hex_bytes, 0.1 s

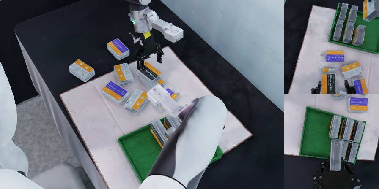R 115 795 446, -2 94 34, 78 -19 59, 29. L 35 809 760, 20 95 -24, -72 -2 -69, 69. Camera 932, 0 79 61, 100 0 0

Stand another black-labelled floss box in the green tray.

7DE7FE8208627DC888FFF77F7CC8378157E080C000
